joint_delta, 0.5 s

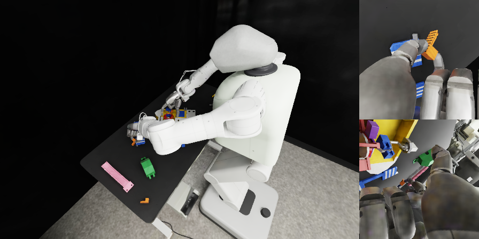R joints 93 -26 -30 78 -65 -8 4, 443 33 132, -28 50 -82, -93 -34 12, 92, tips -62 -46 199, -62 -158 197, -24 -79 96, -4 -83 91, 16 -88 80. L joints 85 -38 -25 69 -112 13 -28, 553 302 68, 13 48 -87, 99 -6 11, 18, tips -42 81 195, -42 107 195, -25 76 100, -5 79 94, 14 83 85. Camera -22 656 935, 36 -57 -74, -84 -54 0

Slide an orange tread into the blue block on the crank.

R471469523497549501547503t500500500i500500500r500500500l500500500 L495483538545558500475482r500500500
